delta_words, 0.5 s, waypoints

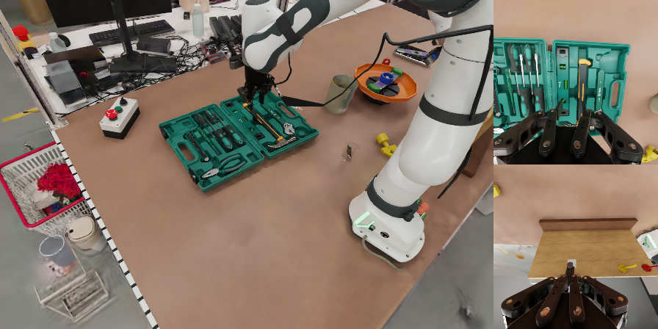R 845 520 860, 55 66 -51, 68 0 74, 4. L 84 631 818, 9 99 6, 81 -11 57, 45. Camera 757, 6 76 64, 100 -8 0

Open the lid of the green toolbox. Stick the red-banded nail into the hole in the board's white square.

R right 0 tipaway 0 close 4 L right 32 down 43 away 24 tipnear 4 cw 1 tipleft 5 close 1
